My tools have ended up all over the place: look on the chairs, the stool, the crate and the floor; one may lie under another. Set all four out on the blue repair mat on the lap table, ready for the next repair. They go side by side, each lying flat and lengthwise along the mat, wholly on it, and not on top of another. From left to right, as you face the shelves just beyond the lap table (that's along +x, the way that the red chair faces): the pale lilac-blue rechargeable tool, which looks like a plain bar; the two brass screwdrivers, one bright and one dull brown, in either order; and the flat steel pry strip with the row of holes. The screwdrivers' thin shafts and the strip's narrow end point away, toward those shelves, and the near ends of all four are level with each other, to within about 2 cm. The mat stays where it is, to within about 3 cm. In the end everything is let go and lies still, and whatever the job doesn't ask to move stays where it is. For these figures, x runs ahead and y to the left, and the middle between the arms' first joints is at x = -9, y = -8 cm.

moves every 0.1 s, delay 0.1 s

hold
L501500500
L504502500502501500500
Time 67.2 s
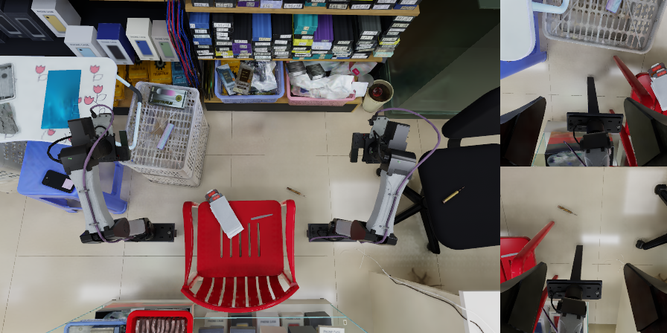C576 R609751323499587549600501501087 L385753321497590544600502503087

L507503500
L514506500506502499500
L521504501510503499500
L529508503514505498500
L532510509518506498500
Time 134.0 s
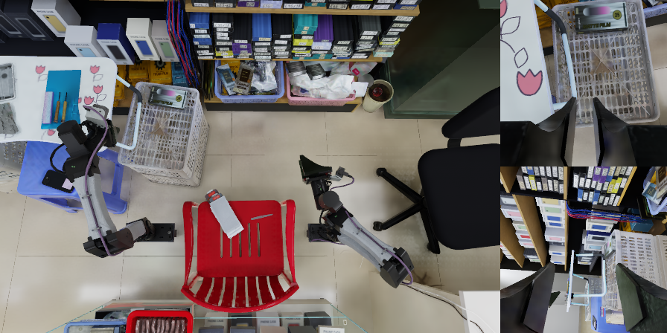C576 R558766323482500598513599503069 L386752344517554582597506476018

L566539481496511501500
L564543484496512501500
L563545485496512501500
L562545486496513502500
L562544485497513502500
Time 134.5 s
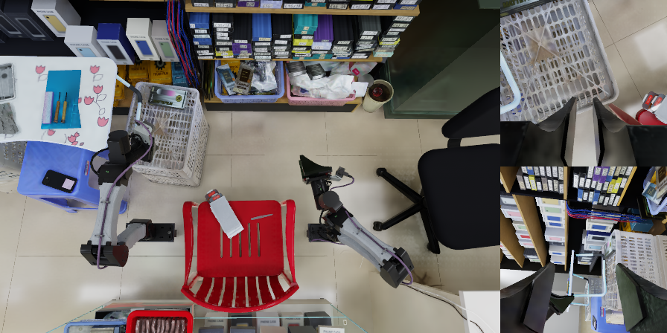C576 R558766323482500598513599503069 L416772334535566567588502453018

L562545486497513502500
L563548485497513502500
L563552484497513502500
L564550481498513502505
L565547479500513501505
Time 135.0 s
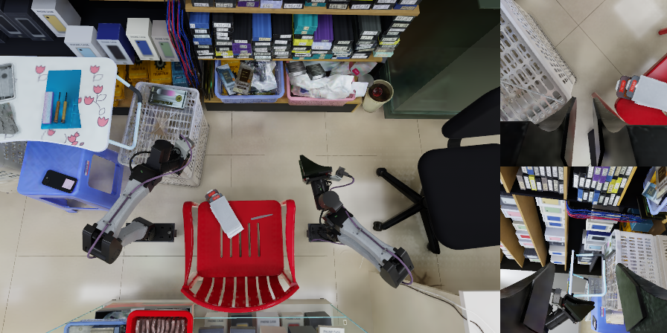C576 R558766323482500598513599503069 L443792324548574548572498430019

L567543477502513500500
L567542475504512500500
L568540473505511498500
L568539472506510497500
L567537468507509495500
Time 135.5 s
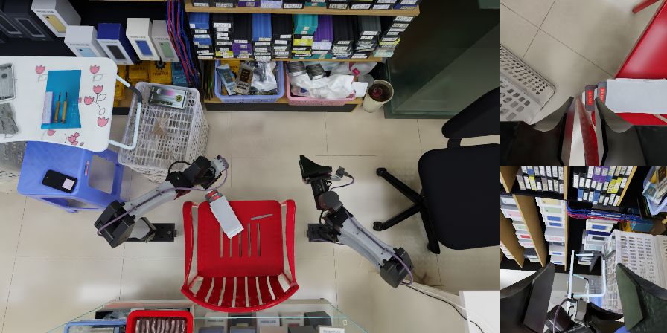C576 R558766323482500598513599503069 L471811311555577532552498414022

L566536466507509493500
L564534461507509491500
L563534458507508490500
L559533455507507489500
L557530454507507488500
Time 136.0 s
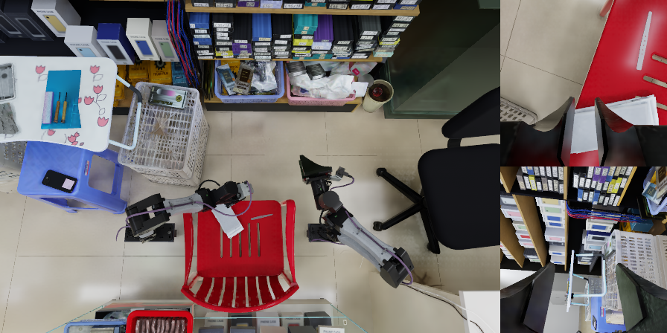C576 R558766323482500598513599503069 L495830292562575522533500406022

L551525459506505487500
L548520464506503485500
L540516474505501486500
L532516480504500487500
L522511491503498489500
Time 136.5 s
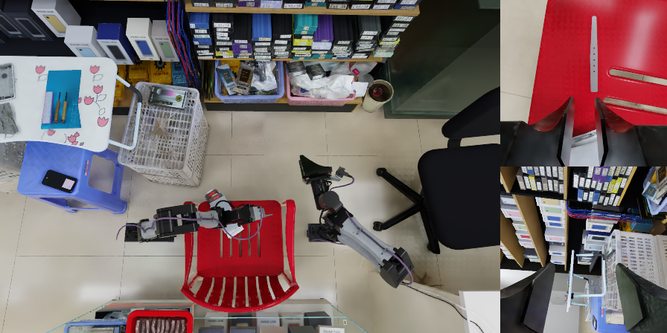C576 R558766323482500598513599503069 L509846274569571516520502402022

L516508499502497491500
L512501502502496492500
L511497503502497493500
L509494502502497494500
L507495502502497495500
